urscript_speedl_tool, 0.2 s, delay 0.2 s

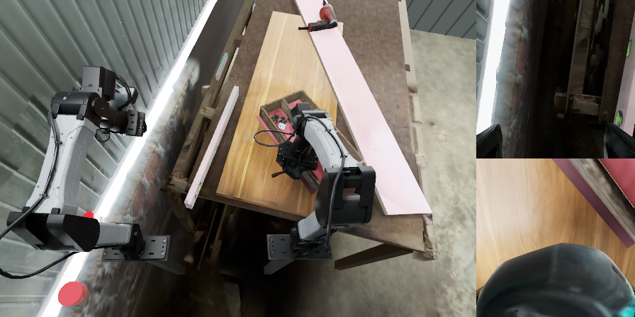R 209 768 400, 0 100 -3, 97 -1 -24, 84. L -301 611 443, 4 89 45, 100 0 -9, 68. Camera 922, 2 87 48, 100 -2 0

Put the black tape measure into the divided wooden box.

speedl(in_tool([0.045, 0.044, -0.003, 0.00, -0.01, 0.48]), a=5) # right
rq_move(145) # right
speedl(in_tool([0.024, 0.097, 0.106, -0.03, -0.09, 0.13]), a=5) # left
rq_move(79) # left
